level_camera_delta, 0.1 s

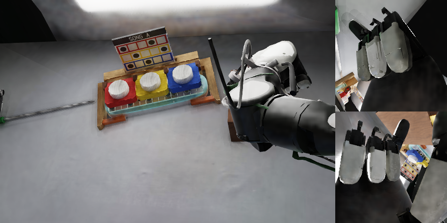R 66 597 434, -26 97 4, -14 0 -99, 39, tips 38 106 70, 42 42 77, 22 76 5, 36 77 -8, 48 76 -26. L -601 696 606, 41 91 -1, 0 1 100, 33, tips 37 -96 66, 37 -36 68, 23 -70 6, 37 -68 -8, 51 -65 -21. Camera 719, -18 77 61, 98 22 0

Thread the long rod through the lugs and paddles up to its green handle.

R500500500500500500506t500499500i500500500l500500500 L503508500500499500506t500501500i500499500
